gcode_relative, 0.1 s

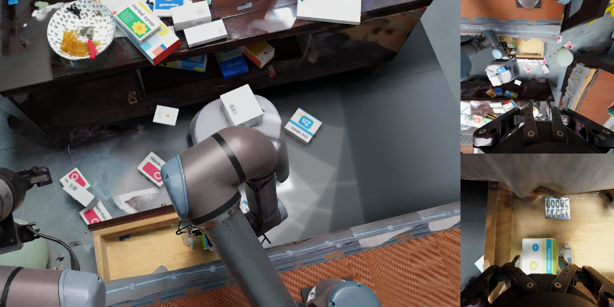R 315 2 156, -5 0 -100, 0 100 0, 88. L 378 308 887, 47 1 -88, 0 100 1, 32. Camera 67 2 1695, 31 -8 -95, -24 -97 0

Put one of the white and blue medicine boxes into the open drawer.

T1 G91 G1 X-0.1 Y0.1 Z5.9
T2 G91 G1 X0.0 Y0.0 Z0.0 A0.0 B0.0 C0.0 S31.7
